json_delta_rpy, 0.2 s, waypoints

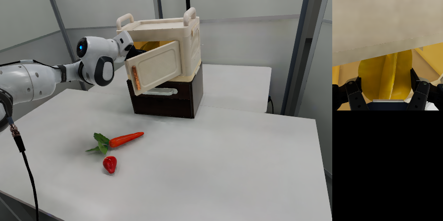R 921 75 338, 91 -12 -39, -12 -99 2, 75. Camera 130 -555 667, 68 49 -55, 52 -85 -13

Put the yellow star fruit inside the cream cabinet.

{"arm": {"position": {"x": 44.6, "y": -3.2, "z": -29.8}, "rotation": {"roll": 0.9, "pitch": 1.1, "yaw": -0.5}, "grip": 0.41}}
